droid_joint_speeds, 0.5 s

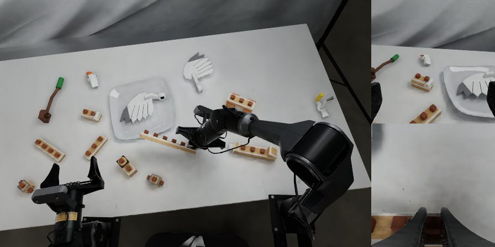R joints 37 105 -55 35 33 28, 245 -22 49, 3 42 -91, -30 -86 -41, 13. L joints 9 -1 0 -1 16 -1, 180 306 193, 99 4 -16, 4 -100 4, 100. Camera -20 -13 840, 40 1 -92, -11 -99 -6

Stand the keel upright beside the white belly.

[0.10, -0.15, 0.34, 0.00, -0.81, -0.22, 1.00, 0.00, 0.00, 0.00, 0.00, 0.00, 0.00, 0.00]
